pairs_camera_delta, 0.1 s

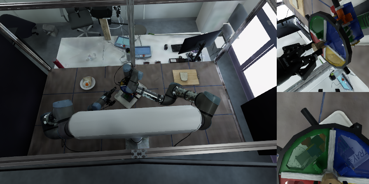R -104 -97 1545, 0 40 92, -97 21 -9, 43. L -245 -36 1432, 42 -56 71, -60 42 68, 22. Camera 1651, 0 -42 -91

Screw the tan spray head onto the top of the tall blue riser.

R: position x=-1 y=-2 z=-1 rotation rx=+0.0 ry=+0.0 rz=+0.1 grip=+14 | L: position x=+0 y=+0 z=+0 grip=-1
